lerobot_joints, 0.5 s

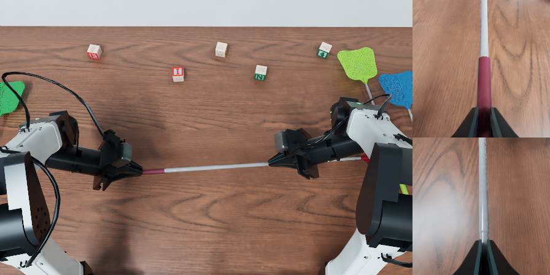R joints -8 109 65 -63 -54 -111, 289 -158 103, -5 82 -57, 100 7 0, 7. L joints 10 106 58 -62 57 104, 268 160 104, -1 -85 -53, -99 -6 12, 12. Camera 3 -16 893, 41 2 -91, 1 -100 -2
{"right_j1.pos": -7.7, "right_j2.pos": 108.9, "right_j3.pos": 64.9, "right_j4.pos": -63.0, "right_j5.pos": -53.5, "right_j6.pos": -111.3, "right_grip.pos": 7, "left_j1.pos": 10.0, "left_j2.pos": 105.7, "left_j3.pos": 58.0, "left_j4.pos": -61.8, "left_j5.pos": 57.1, "left_j6.pos": 104.2, "left_grip.pos": 13}

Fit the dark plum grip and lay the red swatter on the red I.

{"right_j1.pos": -7.7, "right_j2.pos": 108.9, "right_j3.pos": 64.9, "right_j4.pos": -63.0, "right_j5.pos": -53.6, "right_j6.pos": -111.2, "right_grip.pos": 2, "left_j1.pos": -0.7, "left_j2.pos": 100.4, "left_j3.pos": 52.5, "left_j4.pos": -44.2, "left_j5.pos": 59.6, "left_j6.pos": 83.3, "left_grip.pos": 8}
